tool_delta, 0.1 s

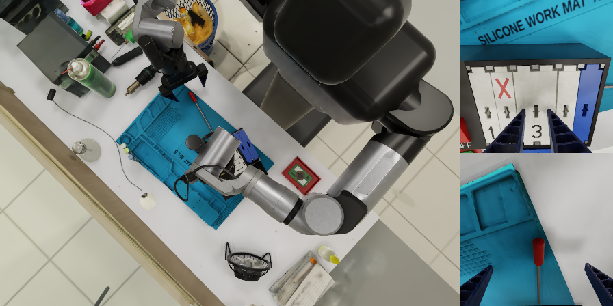R -138 1005 290, 13 97 -23, 87 0 50, 103. L -22 951 51, 0 100 1, -49 -1 87, 26. Camera 1051, 0 100 8, 100 0 0

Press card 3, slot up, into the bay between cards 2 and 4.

R500500500500500500501 L500500497500500500499
